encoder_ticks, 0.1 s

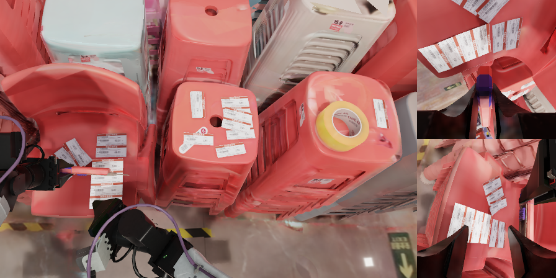R joints 51 89 42 19 -18 -67, 255 102 155, 28 84 -46, 63 20 75, 54. L joints 1 94 66 -40 11 -86, 372 190 146, 38 -18 -91, 92 -5 40, 16. Camera 141 -26 975, 35 -18 -92, -7 -98 17
2629,3064,2523,2262,1843,1283,54,2057,3115,2801,1597,2169,1068,16

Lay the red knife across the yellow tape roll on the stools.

2640,3153,2442,2521,1927,1140,54,2070,3229,2871,1453,2192,1051,0
